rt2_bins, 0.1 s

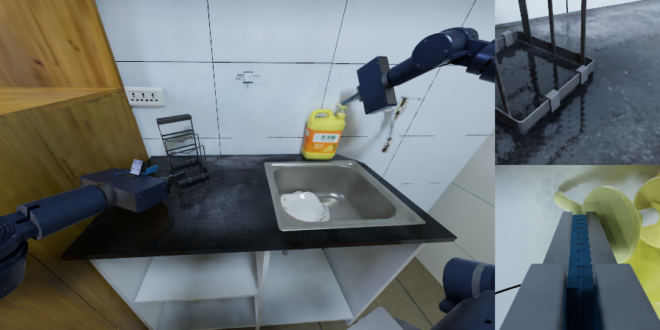R 648 -667 434, 82 -5 -57, -57 4 -82, 0. L 601 28 299, 72 -64 -27, -67 -75 1, 92. Base. Head -23 31. Camera 143 -29 572, 79 -33 -52, -38 -92 1

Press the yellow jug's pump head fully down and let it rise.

0 128 126 138 128 128 128 255 128 128 128 128 128 128 1 128 128 128 128 128
